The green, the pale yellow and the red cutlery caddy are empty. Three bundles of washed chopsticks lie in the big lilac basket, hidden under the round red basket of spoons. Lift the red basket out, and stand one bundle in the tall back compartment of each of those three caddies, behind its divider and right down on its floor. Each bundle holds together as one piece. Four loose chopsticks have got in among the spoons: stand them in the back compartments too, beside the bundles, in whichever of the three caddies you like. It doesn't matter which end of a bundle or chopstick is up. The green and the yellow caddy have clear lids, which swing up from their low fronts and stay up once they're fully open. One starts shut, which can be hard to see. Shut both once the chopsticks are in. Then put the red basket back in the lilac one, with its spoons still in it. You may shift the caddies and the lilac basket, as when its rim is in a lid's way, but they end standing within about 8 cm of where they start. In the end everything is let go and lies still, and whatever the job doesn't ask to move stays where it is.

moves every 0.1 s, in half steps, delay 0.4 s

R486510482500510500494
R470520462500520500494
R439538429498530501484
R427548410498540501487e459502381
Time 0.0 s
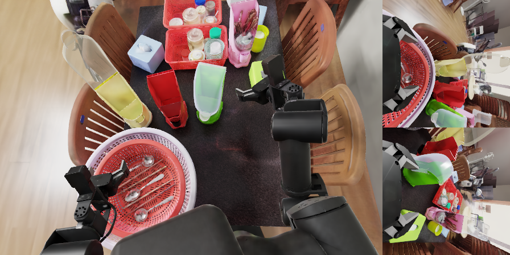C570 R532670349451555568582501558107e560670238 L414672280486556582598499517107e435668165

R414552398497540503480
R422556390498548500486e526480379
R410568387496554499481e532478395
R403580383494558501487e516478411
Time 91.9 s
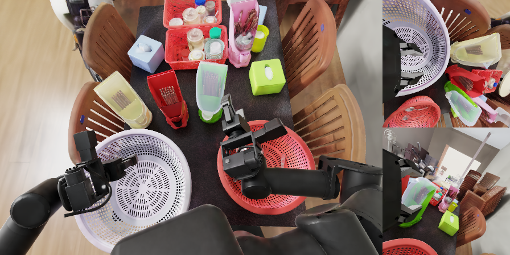C570 R522655326495530595562576479079e598642255 L438671280522587544595470511047e375632192

R562410608504476450500 L636534465479504476500e559558537
R564410610504478451500 L629542468479502478500e558550531
R565408613506478452500 L625546469480502481500
R563410614504478451500 L627550467480502481500
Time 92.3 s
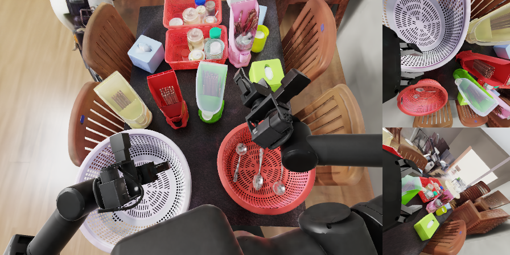C570 R534641345488536593588547493079e613608262 L466676273537587532589456516047e386648200

R552426591503484462500 L611560474483502484500
R537440569504488474500 L595566484487502486500
R518466537503494488500 L561558494493500494500e536516511
R505482514 L537546501e521508513
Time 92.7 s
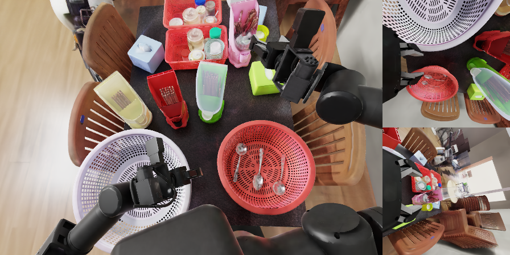C570 R546627366486542590599512510079e616592260 L491685268550584520582446522047e399659205

R498494501 L516524504
L506508501
hold
hold
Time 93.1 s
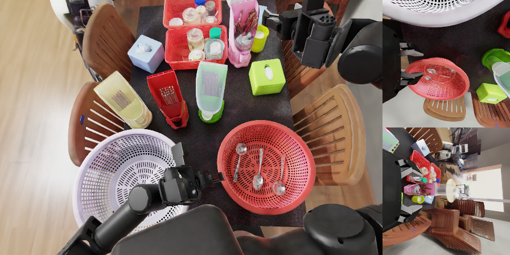C570 R551620375486542590599501515079e615594262 L505696266555582515578443524047e408664206

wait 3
L504510509
L507522514
L517538514500500502500
L528550513
L535556509
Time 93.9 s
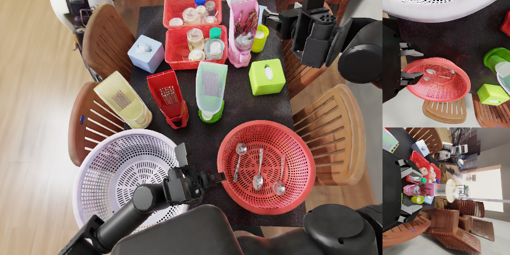C570 R551620375486542590599501515079e615594262 L506698267555582515578443524047e410664207

L535556509
L528544505
L520534503
L504518499500500502479
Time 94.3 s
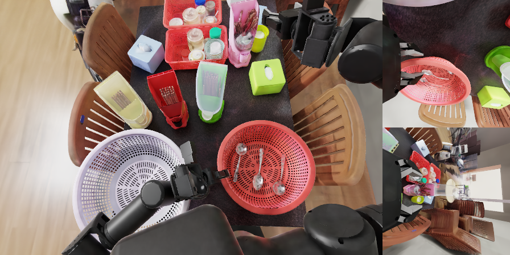C570 R551620375486542590599501515079e615594262 L511707270554582516579443525047e414666210

L493508496500500502479
L491502496500500500460
L497500497500500500471
L502496500500500498481
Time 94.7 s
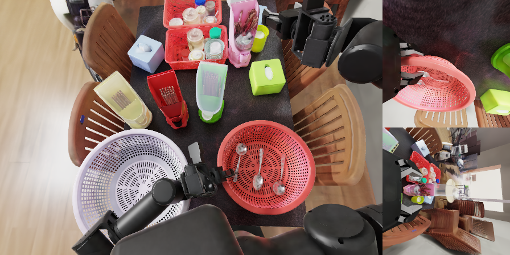C570 R551620375486542590599501515079e615594262 L515714271554583515579444525041e418667211

L500498498500500500482
L500498498500500500482
L500482498
L500466500
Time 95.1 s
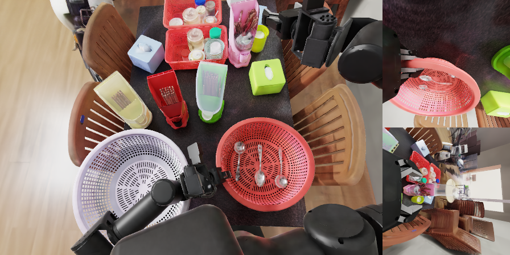C570 R551620375486542590599501515079e615594262 L514715271553583515579444525020e417667211

L503442503
L503426503
L505418505
L505416505
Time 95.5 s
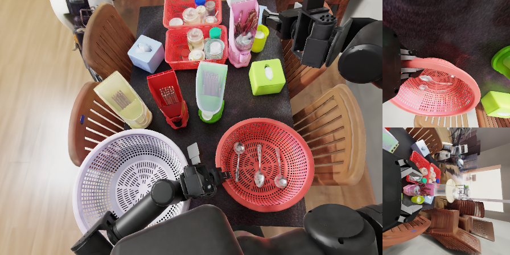C570 R551620375486542590599501515079e615594262 L514712270553584515580445525020e417667211

L505432505
L505448505
L503472503
L503484503e491494510
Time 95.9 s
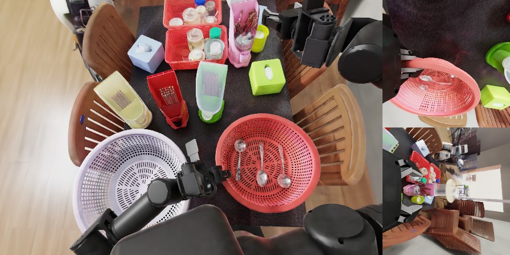C570 R551620375486542590599501515079e615594262 L514698270552584515580446525020e417666212

L502492500e492494508
L502494500
L502496499
L502496500
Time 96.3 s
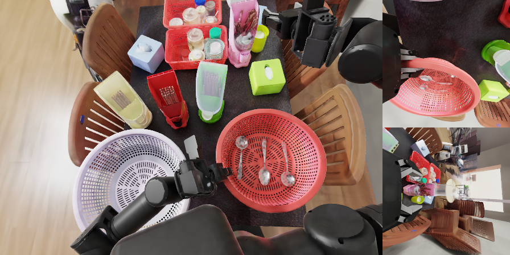C570 R551620375486542590599501515079e615594262 L514692271553583515579445526020e418666214

L502496500
hold
hold
hold
hold
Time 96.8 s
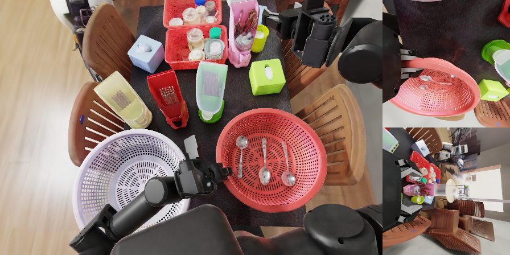C570 R551620375486542590599501515079e615594262 L514692271553583515579445525020e417665215

hold
L494478499502500500490
L490454500504500501490
L481422502506502501490
L473402502505502503490e471472544
L454412501506502501490e447460539
L437434497505502503490
L414466491
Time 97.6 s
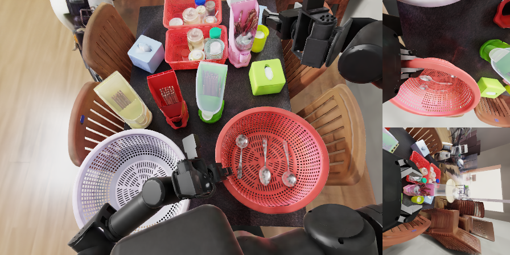C570 R551620375486542590599501515079e615594262 L512684270552584516580445523020e414664217

L400480490504502501490e395442468
L387496489e381424454
L381498489
L382500487501500502490
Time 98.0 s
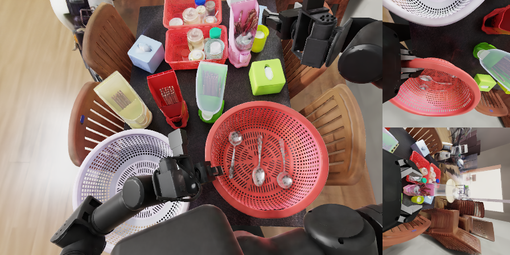C570 R551620375486542590599501515079e615594262 L501669268553583517581445520020e403656218

L382502485501502502490
L382504487
L379504489499500504490
L380504487
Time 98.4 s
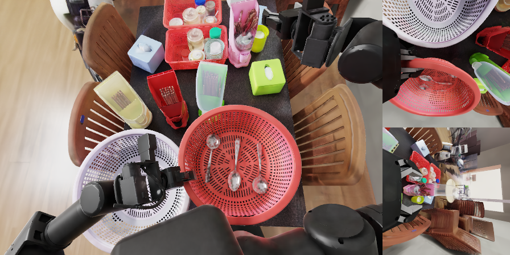C570 R551620375486542590599501515079e615594262 L478668264553583516581444518020e383642207

L380504487500500502490
L378506486
L378504486497498503490
L378504486499500504490
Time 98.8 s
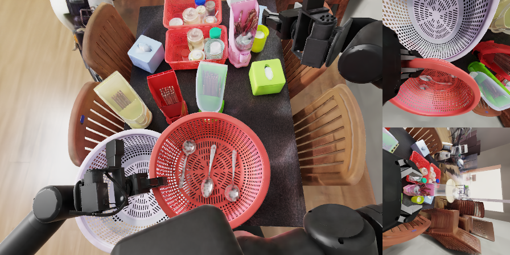C570 R551620375486542590599501515079e615594262 L456668260554583515582444515020e372625192

L380504487
L380504487499498504490
L380504487497500503490
L387512489
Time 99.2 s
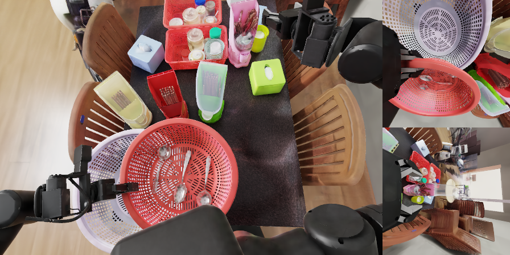C570 R551620375486542590599501515079e615594262 L433668256554583514582444513020e368609182

L393520492500498502490
L411544493
L427564496497500503490
L450584494495500503490
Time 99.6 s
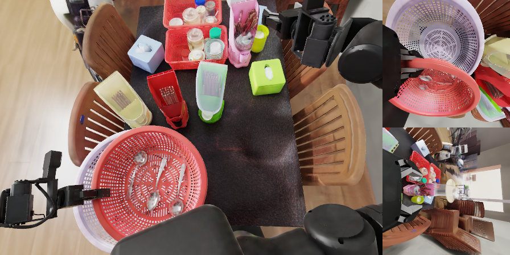C570 R551620375486542590599501515079e615594262 L410670253554583512583445512020e367602178

L466596496495500505490
L484596496494500509490
L499592498495498511490
L500580498497498514490
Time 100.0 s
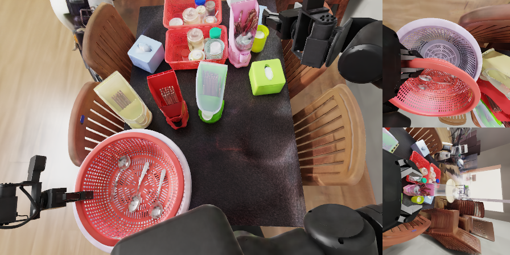C570 R551620375486542590599501515079e615594262 L395682251552585510584447511020e367605180

L501572496494498517490
L499556498495498519490
L499544498495500519490
L493540494495500521490
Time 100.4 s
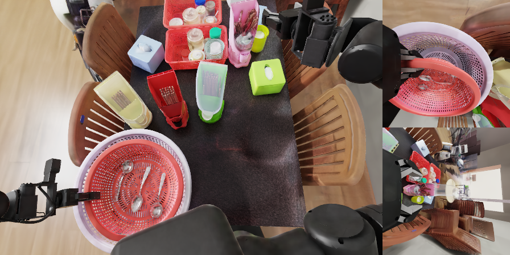C570 R551620375486542590599501515079e615594262 L393700251544589508588455513020e368613183

L495544495496500524490
L493538494497500520483
L490534489494500515483
L492518492496500509483
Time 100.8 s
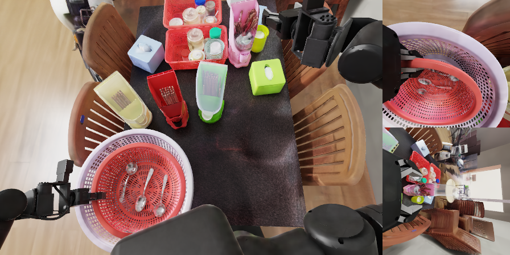C570 R551620375486542590599501515079e615594262 L392709252531595506594469514019e369618184

L496510493
L493504494
L493504496
L493504496
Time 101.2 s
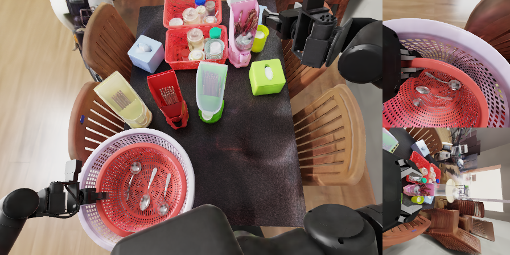C570 R551620375486542590599501515079e615594262 L392714252521598504597478514019e370620185

L493504494
L495504495
L495504497
L497502497
hold
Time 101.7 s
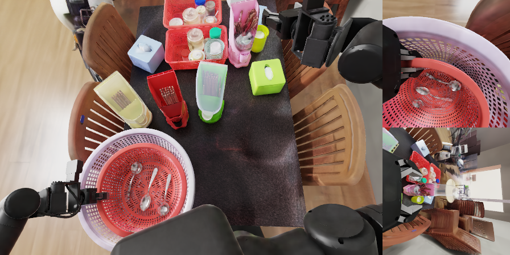C570 R551620375486542590599501515079e615594262 L392714251521598504597479514019e370621185

hold
hold
L500506500500500500515
L500512500500500500515
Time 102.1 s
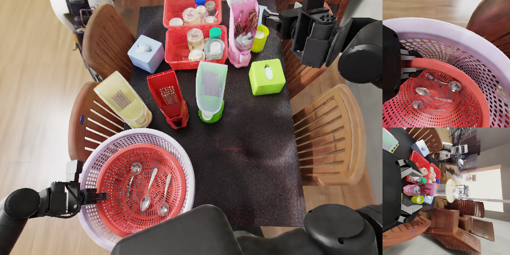C570 R551620375486542590599501515079e615594262 L391714251520598504597479515019e370621185

L500510500500500500517
L501504502500500500509
hold
hold
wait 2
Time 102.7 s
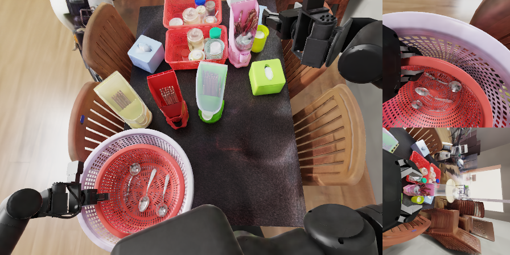C570 R551620375486542590599501515079e615594262 L391716251520598503597480515036e370621185

hold
L498486501501500502500
L496474499501500506500
L494442501500500508506
L493420502500500508506
L488402505501500506505
L489398503501500504500
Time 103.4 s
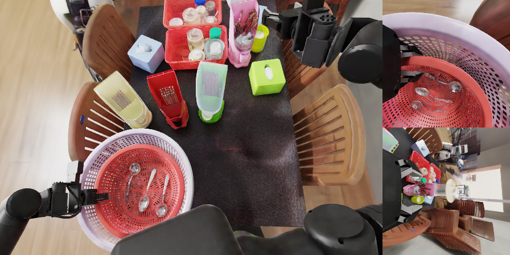C570 R551620375486542590599501515079e615594262 L391714250518598503597482515037e370619185

L484386504503500505505
L483380504
L482400506501502502505
L484422506
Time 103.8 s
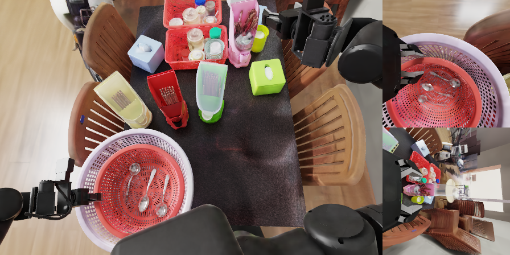C570 R551620375486542590599501515079e615594262 L389699250514599502598486516043e368613183

L493458504
L495486503
hold
hold
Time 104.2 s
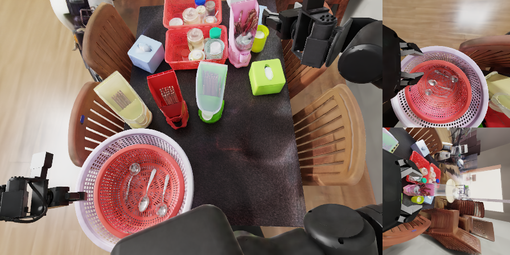C570 R551620375486542590599501515079e615594262 L386676250512599501598488515049e367605181

hold
hold
hold
hold
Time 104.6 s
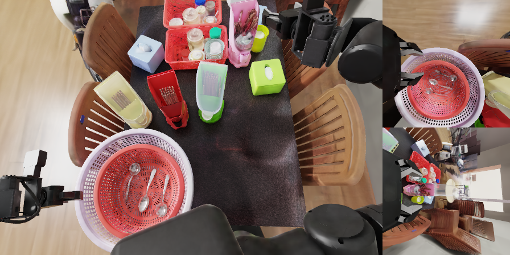C570 R551620375486542590599501515079e615594262 L386674250512599502598488515049e367605181

hold
hold
hold
hold
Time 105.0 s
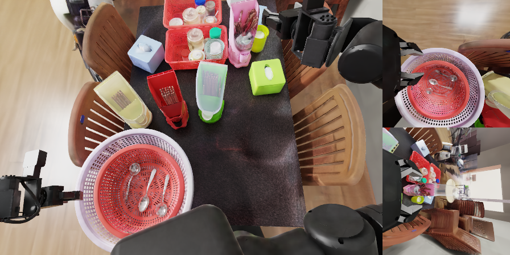C570 R551620375486542590599501515079e615594262 L386674250512599502598488515049e367605181

hold
hold
hold
hold
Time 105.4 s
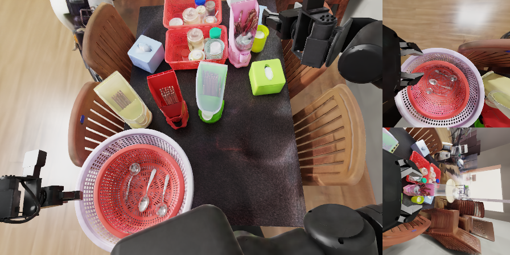C570 R551620375486542590599501515079e615594262 L386674250512599502598488515049e367605181

done
